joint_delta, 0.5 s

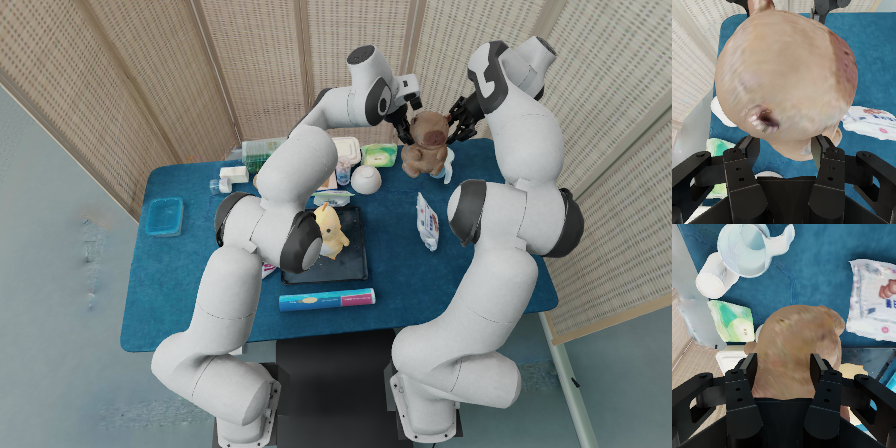R joints -21 29 2 -79 26 99 20, 664 -376 294, 2 47 -88, -100 1 -1, 48. L joints -28 43 -5 -61 -22 120 19, 659 -251 303, 3 -48 -88, -100 -5 -1, 48. Camera -85 -18 1150, 47 0 -88, -4 -100 -2

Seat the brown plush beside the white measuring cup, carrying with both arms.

R520508509420488582470501 L511531462425452622561501
